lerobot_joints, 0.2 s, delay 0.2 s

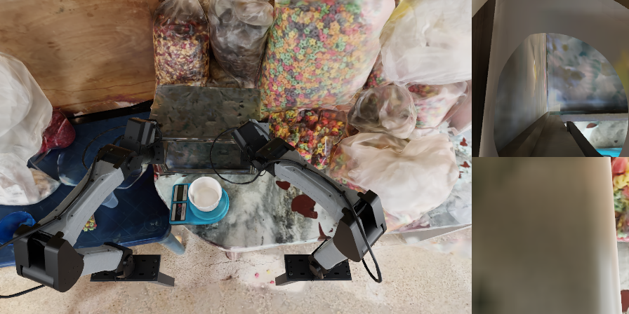R joints 41 93 78 -49 23 36, 335 -105 175, 57 -2 -82, -2 -100 2, 20. L joints -18 77 62 -41 -9 -15, 340 226 171, 58 -2 -81, -2 -100 2, 20. Camera -96 -22 943, 47 -2 -88, 0 -100 2
{"right_j1.pos": 41.1, "right_j2.pos": 92.6, "right_j3.pos": 78.1, "right_j4.pos": -48.7, "right_j5.pos": 23.4, "right_j6.pos": 36.2, "right_grip.pos": 20, "left_j1.pos": -18.3, "left_j2.pos": 77.1, "left_j3.pos": 62.3, "left_j4.pos": -40.8, "left_j5.pos": -9.2, "left_j6.pos": -14.9, "left_grip.pos": 21}

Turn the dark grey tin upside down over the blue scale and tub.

{"right_j1.pos": 40.7, "right_j2.pos": 90.5, "right_j3.pos": 74.8, "right_j4.pos": -44.3, "right_j5.pos": 23.1, "right_j6.pos": 32.4, "right_grip.pos": 0, "left_j1.pos": -20.8, "left_j2.pos": 74.8, "left_j3.pos": 60.5, "left_j4.pos": -40.7, "left_j5.pos": -13.5, "left_j6.pos": -17.8, "left_grip.pos": 0}
